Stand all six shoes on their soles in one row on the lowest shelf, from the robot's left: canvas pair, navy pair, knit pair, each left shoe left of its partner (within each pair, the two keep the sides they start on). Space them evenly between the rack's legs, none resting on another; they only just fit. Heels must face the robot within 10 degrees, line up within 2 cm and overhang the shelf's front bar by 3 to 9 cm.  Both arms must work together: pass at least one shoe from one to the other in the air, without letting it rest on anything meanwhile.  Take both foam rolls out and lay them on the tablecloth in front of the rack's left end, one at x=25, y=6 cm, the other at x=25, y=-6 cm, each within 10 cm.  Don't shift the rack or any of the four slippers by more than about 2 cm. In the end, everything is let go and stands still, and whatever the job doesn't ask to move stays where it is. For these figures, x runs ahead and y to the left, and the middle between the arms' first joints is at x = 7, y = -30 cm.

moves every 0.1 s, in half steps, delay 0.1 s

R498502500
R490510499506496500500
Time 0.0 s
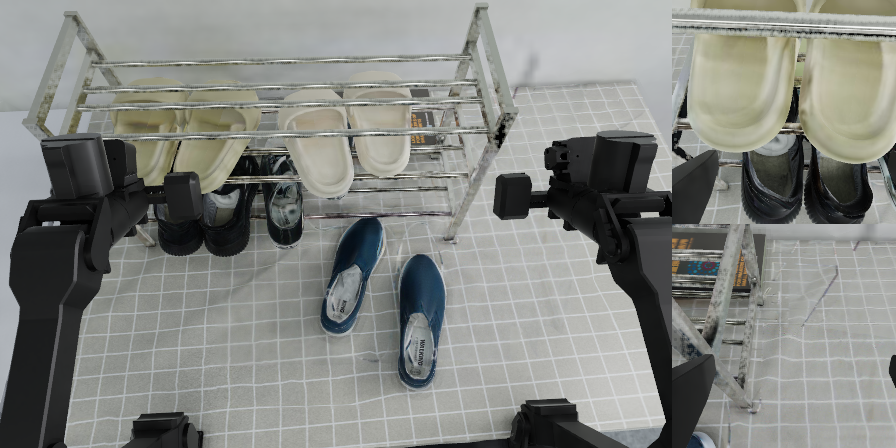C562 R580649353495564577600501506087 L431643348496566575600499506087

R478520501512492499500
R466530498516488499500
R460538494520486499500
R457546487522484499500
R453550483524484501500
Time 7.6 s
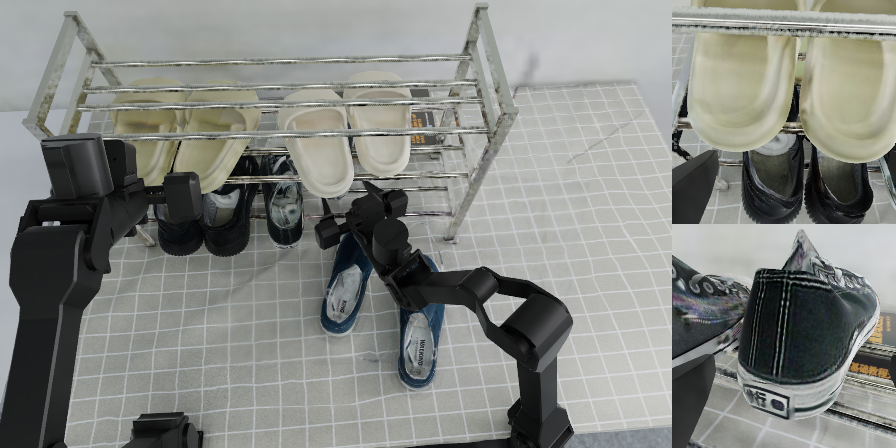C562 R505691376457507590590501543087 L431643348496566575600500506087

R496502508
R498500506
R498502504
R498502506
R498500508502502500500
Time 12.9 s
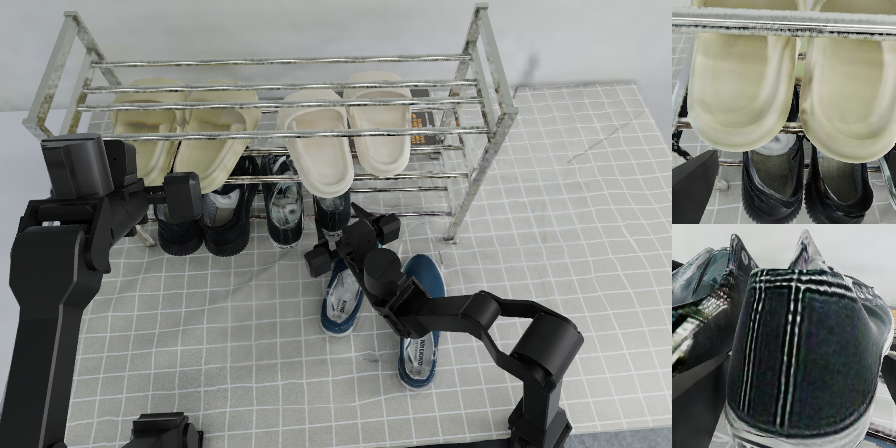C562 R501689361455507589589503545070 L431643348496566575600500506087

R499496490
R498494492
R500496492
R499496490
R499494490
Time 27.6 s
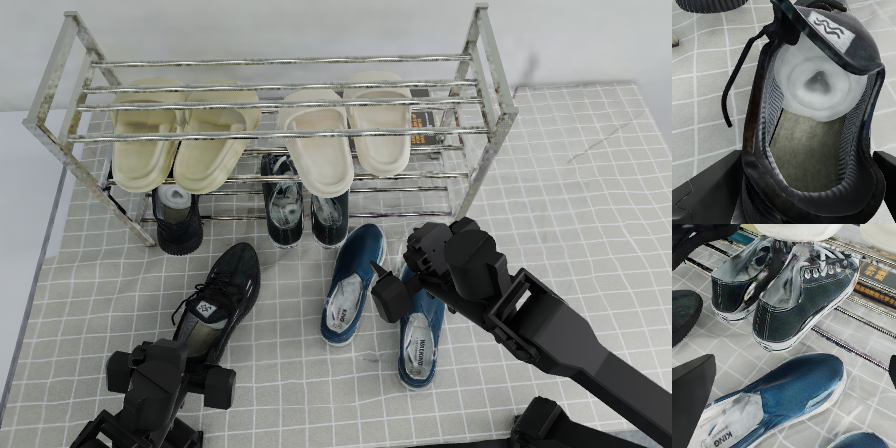C562 R524660329447552568579501561086 L440690298505565575599509485061

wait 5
L498500500498498500490
L490500497496492498490
L480502497492484496490
L474500494490478493490
L470500492489472491490
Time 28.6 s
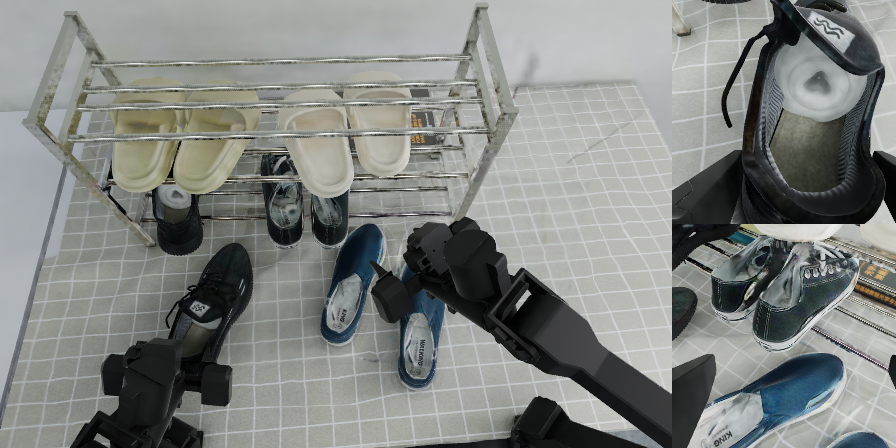C562 R524660329448552568579501561086 L437690297500568573600506494061

L471500490489468489490
L469500488489466487490
L469500486489466485490
L471498488491466485490
L477498489493470486490
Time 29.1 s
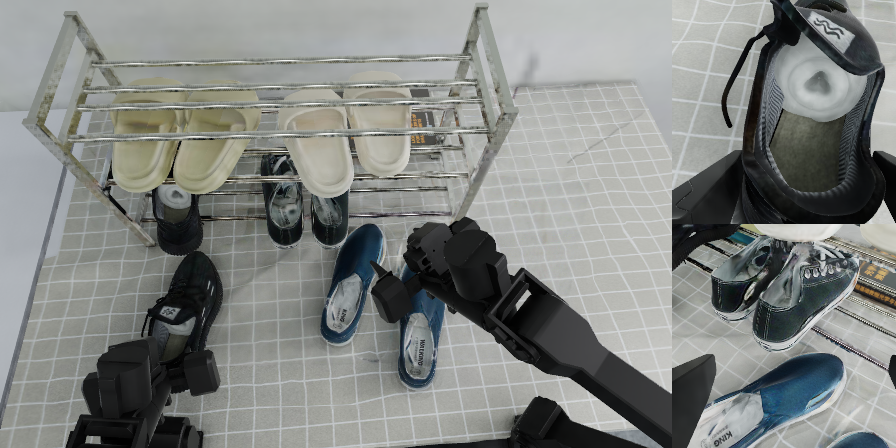C562 R524660329448552568579501561086 L430690294488576564597496523061

L481494491495474486490
L486496493497480488490
L492498496498488494490
hold
hold
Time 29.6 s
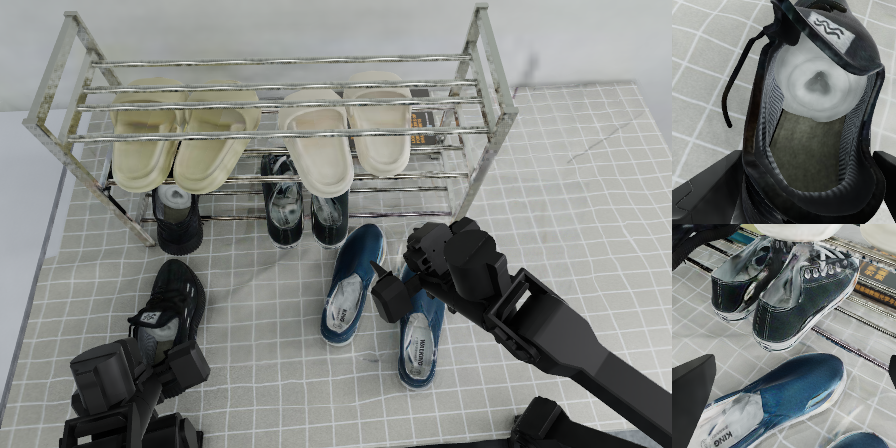C562 R524660329447552568579501561086 L427689292484578560592489538061

hold
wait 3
L496502504500498500490
L483506513504490502490
L466510524508480504490
L450516531510474505490
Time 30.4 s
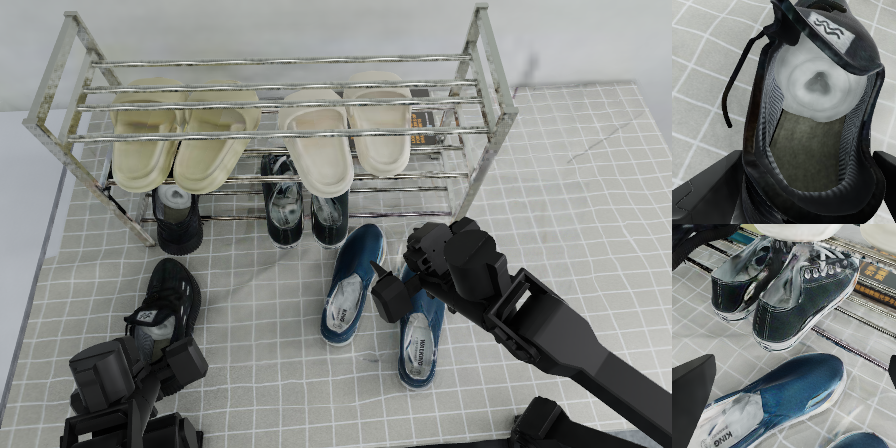C562 R524660329447552568579501561086 L424690295479577561589490543061

L436518532512466507490
L428520528513462509490
L427524520513460509490
L425524512515460509490
L434524502513464509490
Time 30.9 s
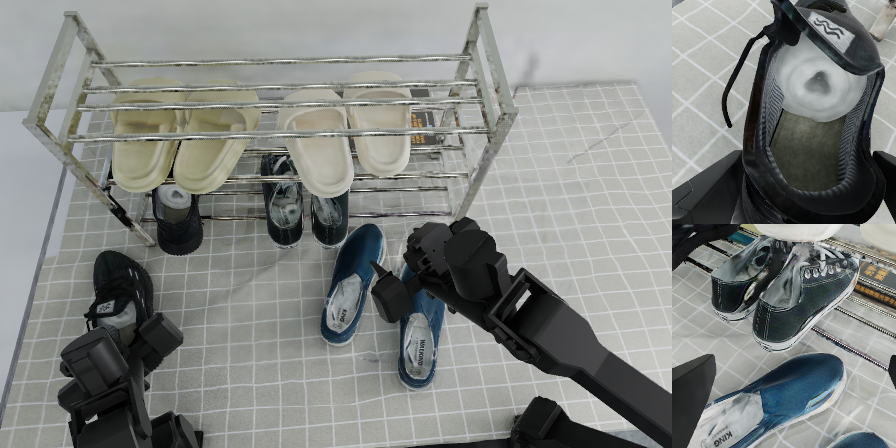C562 R524660329447552568579501561086 L407696301455568558572489569061

L444518497512470507490
L456514493508476504490
L472508496506484504490
L490504497504494502490
hold
